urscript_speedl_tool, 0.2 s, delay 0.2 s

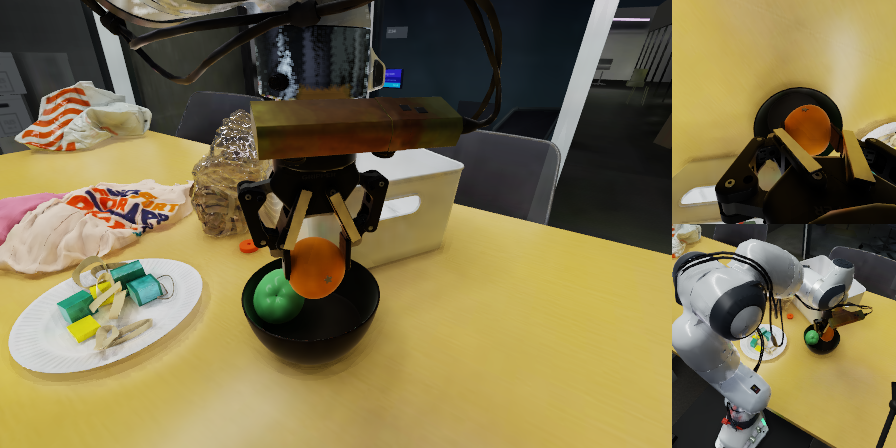R -19 203 292, -1 100 1, -96 0 -29, 60. Camera 332, 0 47 88, 100 -1 0

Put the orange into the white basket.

speedl(in_tool([0.000, 0.000, 0.000, 0.00, 0.00, 0.00]), a=5)
rq_move(197)
